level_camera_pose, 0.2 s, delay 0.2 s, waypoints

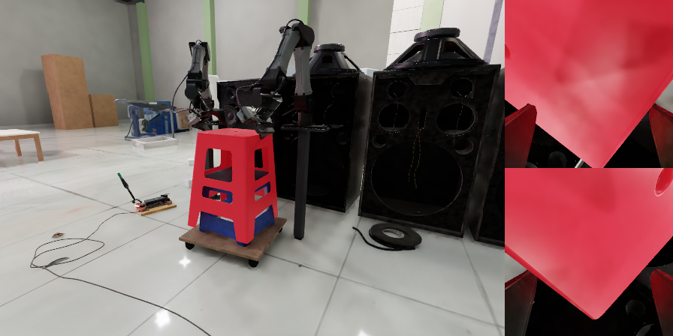R 18 112 1147, -52 71 47, -48 -70 53, 87. L -166 118 1246, 52 83 -19, -78 55 28, 87. Camera 684, 0 24 97, 100 0 0
R505528537448571547452430553087 L458530562552583481422555528087

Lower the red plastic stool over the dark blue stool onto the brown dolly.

R500531542439556556464417543087 L467534560566572480431569521087
